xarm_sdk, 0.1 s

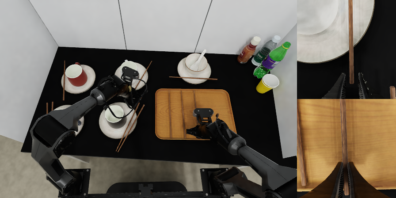R 201 -241 33, 25 0 -97, -1 -100 0, 5. L 380 75 60, 31 -13 -94, -44 -90 -2, 16. Camera -25 -16 832, 44 0 -90, 0 -100 0
right.set_servo_cartesian([200.6, -241.3, 32.8, -179.8, -14.6, -0.6])
right.set_gripper_position(43)
left.set_servo_cartesian([380.0, 74.6, 59.9, -178.7, -19.4, -26.4])
left.set_gripper_position(136)

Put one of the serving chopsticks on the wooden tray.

right.set_servo_cartesian([202.5, -242.3, 32.6, -180.2, -15.4, -0.6])
right.set_gripper_position(0)
left.set_servo_cartesian([381.2, 75.6, 58.0, -179.3, -19.4, -26.1])
left.set_gripper_position(137)
